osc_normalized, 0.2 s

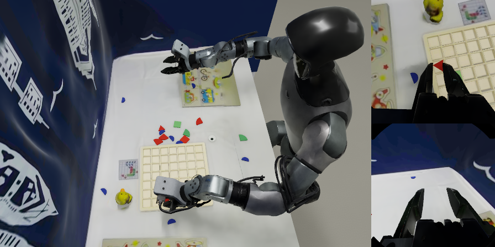R 391 -300 103, 91 -17 -37, -18 -98 0, 45. L 385 181 23, 58 -11 -81, -18 -98 0, 18. Camera 334 471 854, -1 -56 -83, -100 3 0

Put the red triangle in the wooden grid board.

[0.000, 0.000, 0.000, 0.000, 0.000, 0.000, -0.13, -0.003, -0.001, 0.004, 0.000, 0.000, 0.000, 0.69]
